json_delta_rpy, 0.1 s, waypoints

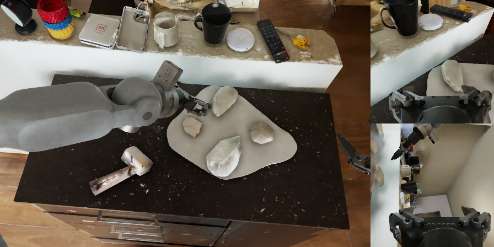R 379 -351 232, 77 60 24, -16 -18 97, 101. L 554 -24 108, 51 -46 -73, -68 -74 -1, 101. Camera 81 24 862, 45 -1 -89, -3 -100 0

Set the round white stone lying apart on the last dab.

{"right": {"position": {"x": 0.1, "y": 0.2, "z": -1.0}, "rotation": {"roll": 0.3, "pitch": -0.1, "yaw": 0.1}, "grip": 1.00}, "left": {"position": {"x": -3.7, "y": 65.0, "z": -6.1}, "rotation": {"roll": 1.4, "pitch": 1.5, "yaw": -2.0}}}
